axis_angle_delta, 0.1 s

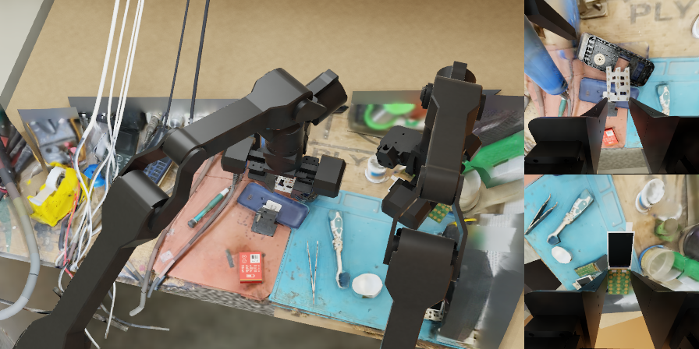R 364 -269 102, -1 0 -100, 88 -47 0, 31. L 375 -46 56, 2 0 -100, -11 -99 0, 29. Camera -366 -146 1219, 55 10 -83, 18 -98 0

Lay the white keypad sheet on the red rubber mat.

right position: 0.0 0.0 0.0; rotation: 0.09 0.99 -0.08 0.1; gripper: 2.5
left position: -0.7 0.0 1.1; rotation: -0.02 -0.05 1.00 0.4; gripper: 2.6
